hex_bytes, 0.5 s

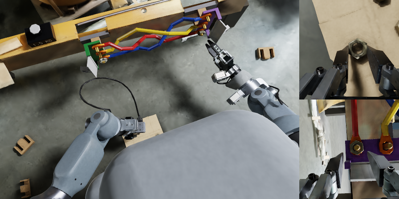R 229 987 393, -62 2 78, -1 -100 2, 38. L -46 1185 76, 37 93 1, 4 0 -100, 25. Camera 1206, 0 98 17, 100 0 0

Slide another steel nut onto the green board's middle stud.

AED6916C8B5291184C9608606764D1AE079C8D0FFF
